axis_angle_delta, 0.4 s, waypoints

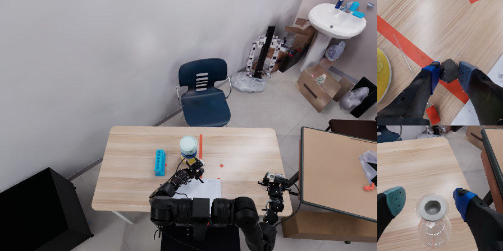R 257 -398 189, 91 -21 -35, -22 -98 2, 56. L 337 -6 45, 46 -58 -67, -79 -62 -1, 20. Camera -186 32 1369, 54 3 -84, 3 -100 -2

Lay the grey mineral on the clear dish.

right position: 0.1 2.9 1.0; rotation: -0.02 -0.24 0.97 15.5; gripper: 5.6
left position: -5.6 8.2 -0.2; rotation: 0.29 0.41 0.86 1.3; gripper: 1.3
